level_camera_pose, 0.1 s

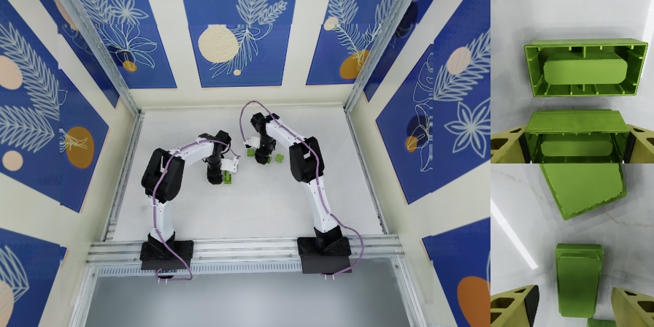R 84 946 587, 1 100 -2, 41 2 91, 54. L -139 936 490, -1 100 0, 1 0 -100, 63. Camera 965, -1 86 51, 100 1 0
R521736397501600498541502591054 L465734372499600500501500400063

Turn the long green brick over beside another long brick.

R521738397500600499541501591054 L466736371500600499501499400022
